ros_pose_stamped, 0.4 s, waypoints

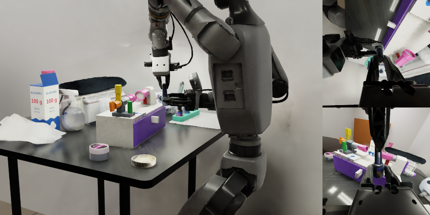R 242 -54 116, 89 46 3, 44 -86 26, 25. L 243 -41 162, 3 -30 -95, 90 43 -10, 13. Camera -322 1008 340, 47 -86 -21, -88 -48 1
right_pose: {position: {x: 0.2418, y: -0.0543, z: 0.1158}, orientation: {x: -0.648, y: -0.253, z: -0.715, w: 0.079}}
right_gripper: {position: 0.0252}
left_pose: {position: {x: 0.2430, y: -0.0410, z: 0.1615}, orientation: {x: 0.519, y: 0.841, z: -0.121, w: 0.095}}
left_gripper: {position: 0.0127}

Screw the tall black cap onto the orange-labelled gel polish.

right_pose: {position: {x: 0.2422, y: -0.0530, z: 0.1175}, orientation: {x: -0.643, y: -0.251, z: -0.718, w: 0.081}}
right_gripper: {position: 0.0000}
left_pose: {position: {x: 0.2430, y: -0.0412, z: 0.1598}, orientation: {x: 0.769, y: 0.622, z: -0.078, w: 0.128}}
left_gripper: {position: 0.0000}
